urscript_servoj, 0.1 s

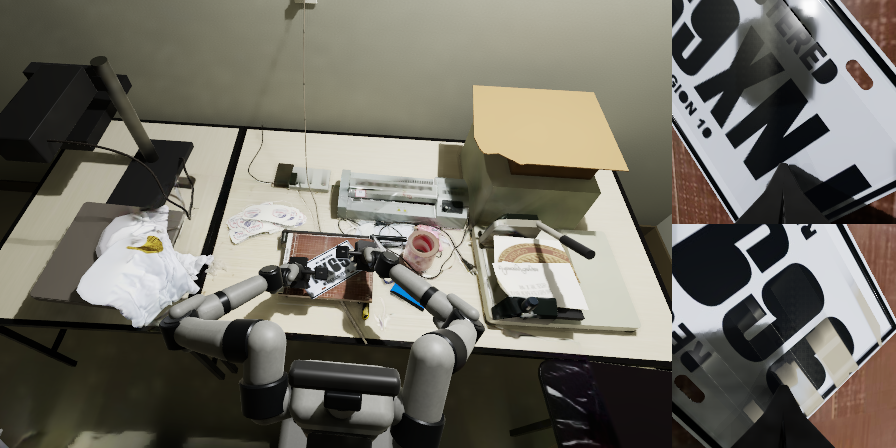R joints -36 27 -54 -91 -15 32 -43, 525 -29 62, 31 35 -89, 95 -2 32, 0. L joints -33 59 -57 -112 -7 24 -35, 448 135 65, 31 -35 -89, -94 3 -34, 0. Camera -145 13 1286, 56 3 -83, 6 -100 1
servoj([-0.6361, 0.4759, -0.9509, -1.5862, -0.2618, 0.5652, -0.7566]) # right
rq_move(255) # right
servoj([-0.5816, 1.0253, -1.0016, -1.9610, -0.1166, 0.4274, -0.6091]) # left
rq_move(255) # left

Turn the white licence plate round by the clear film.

servoj([-0.6509, 0.3899, -0.9339, -1.4781, -0.2881, 0.5471, -0.8046]) # right
servoj([-0.5664, 1.0619, -1.0635, -2.0554, -0.1019, 0.5030, -0.5595]) # left
